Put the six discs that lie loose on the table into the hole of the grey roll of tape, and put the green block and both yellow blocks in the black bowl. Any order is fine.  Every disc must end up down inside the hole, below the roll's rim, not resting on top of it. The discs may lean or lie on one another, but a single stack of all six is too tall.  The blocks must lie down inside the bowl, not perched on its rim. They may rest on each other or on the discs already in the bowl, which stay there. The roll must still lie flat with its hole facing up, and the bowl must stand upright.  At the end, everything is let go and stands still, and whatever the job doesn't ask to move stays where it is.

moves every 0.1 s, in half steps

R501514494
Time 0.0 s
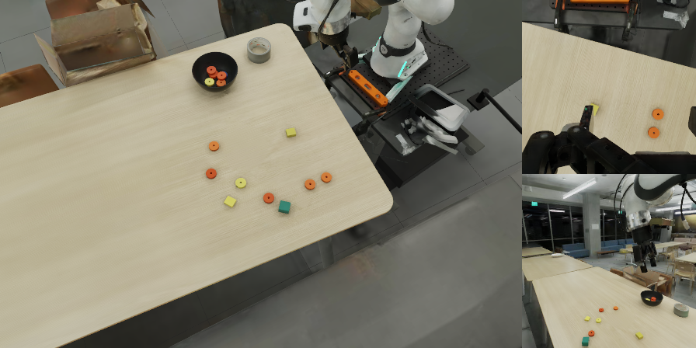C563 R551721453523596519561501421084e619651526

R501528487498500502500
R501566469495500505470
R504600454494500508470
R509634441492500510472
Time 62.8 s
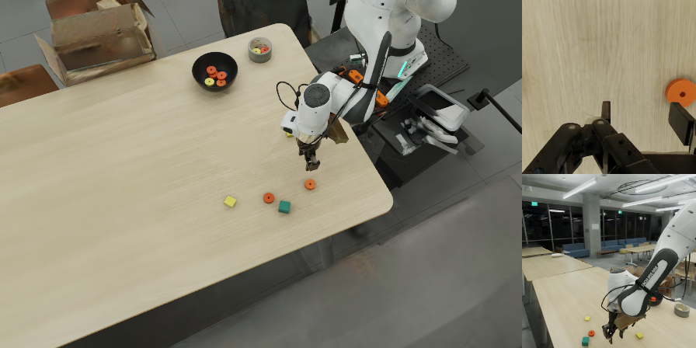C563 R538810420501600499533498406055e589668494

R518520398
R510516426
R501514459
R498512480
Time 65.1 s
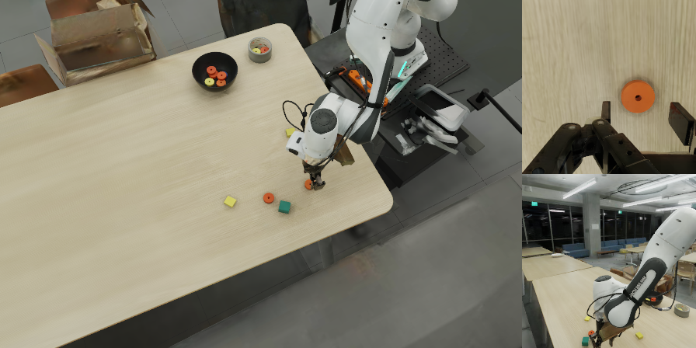C563 R541816408501600502532501405055e587675485

R494548493
R492538492
R494530491
R493518489
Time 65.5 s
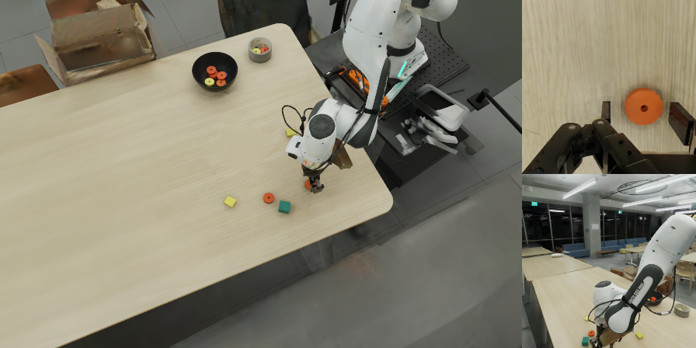C563 R541822409502600502532501405055e586678483

R493510489
R493504489
R494502491
R496502493
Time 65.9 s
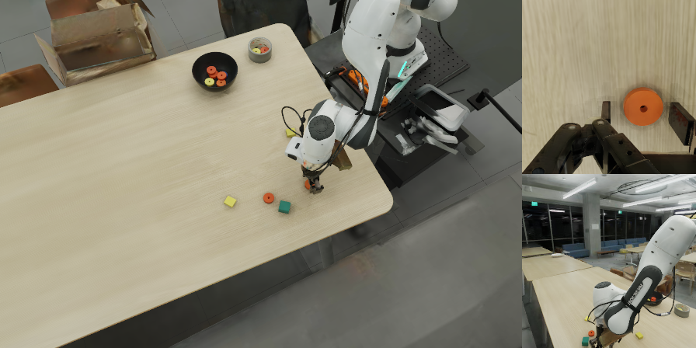C563 R541822408501600502532501405055e585679482

R496502493
R497502495
hold
hold
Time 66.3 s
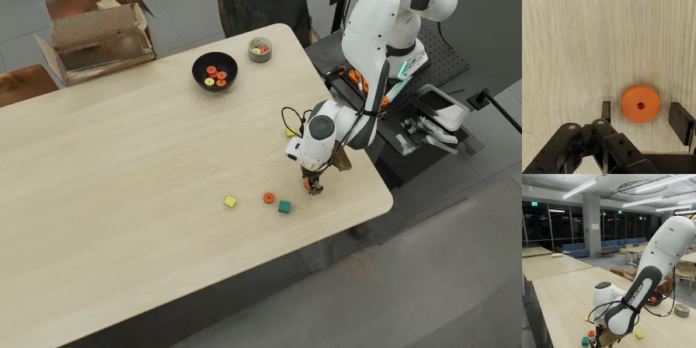C563 R540822407500600500531500405055e585679482

hold
hold
hold
R502500502500498500460
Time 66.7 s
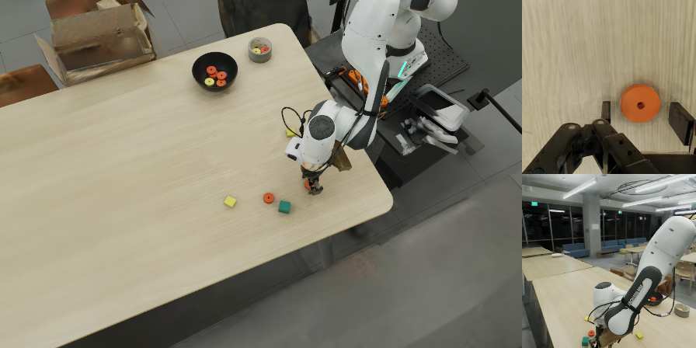C563 R540823407500600500531500405053e585679482

R502498502500498500460
R502498502500498500460
R502498502500500500460
R502500502500500500466
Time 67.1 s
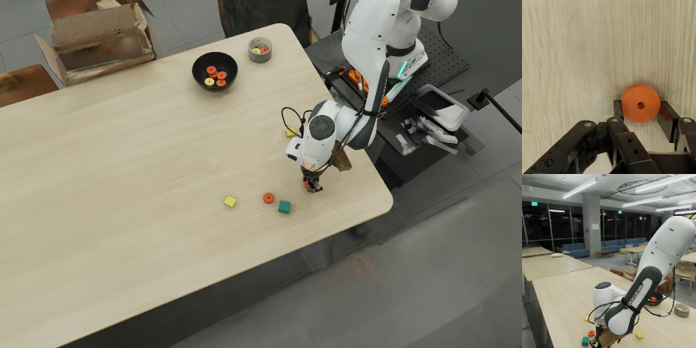C563 R540823407500600500532500405035e585679482

R500500502500500500466
R500500502500500500466
R500500502
R502500502
R500500502
R500500502
R500500502
R500500502
R500498502
R500498502
R500484502
R500468502
R500430510
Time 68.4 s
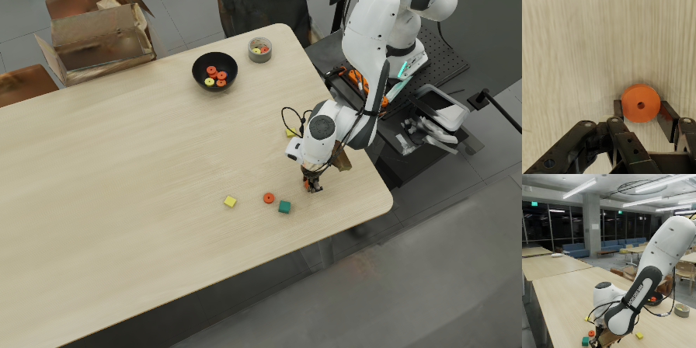C563 R540822407500600500532500405035e586678483

R498396519
R490384558
R484386594
R474414641
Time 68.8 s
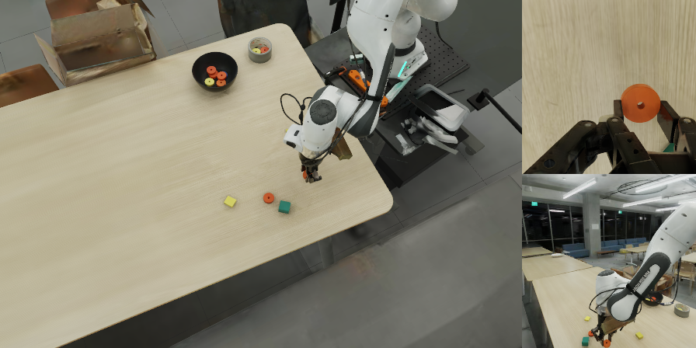C563 R536808412498600500531500405035e589671490

R469442673
R469466691501498494490
R471478691499498494490
R472484685497498495490
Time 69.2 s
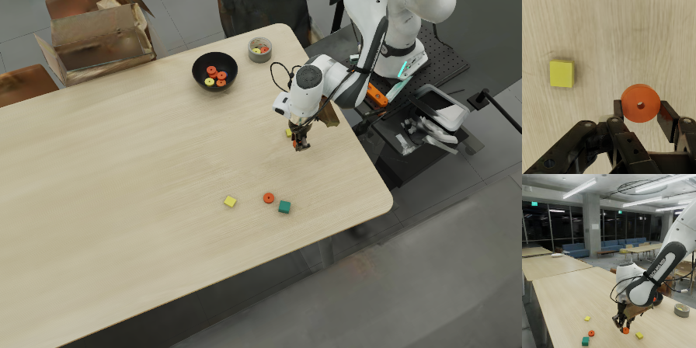C563 R529805440499600502530503405035e591663503

R471484679495498497490
R470484675495498497490
R467482671493498497490
R467482670494498499490
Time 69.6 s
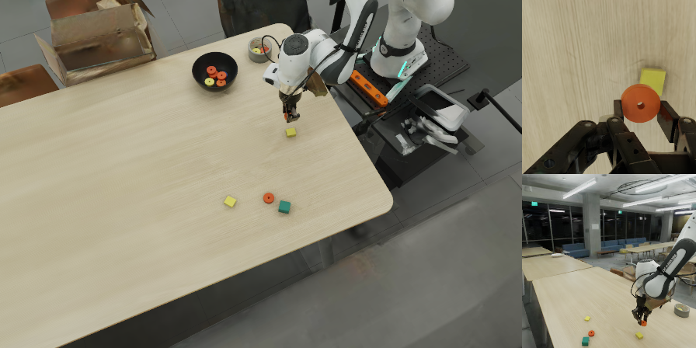C563 R522805468500600503530502405035e592659513

R464482668494498499490
R464482668494498499490
R462484667494498499490
R459484665494496499490
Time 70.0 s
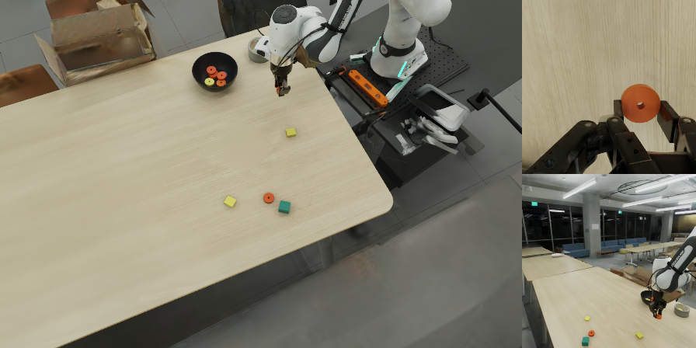C563 R516804495500600502529502404035e593657521

R457486665
R455486664
R453488662
R451488663496498501490
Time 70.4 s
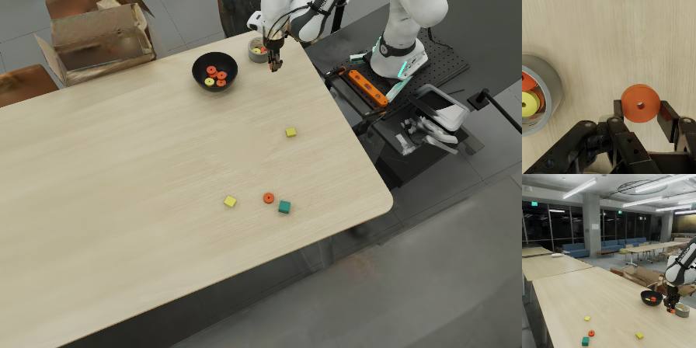C563 R510804522500600502529502404035e592656527

R444490662
R443492648
R445498638
R455504600495498497490
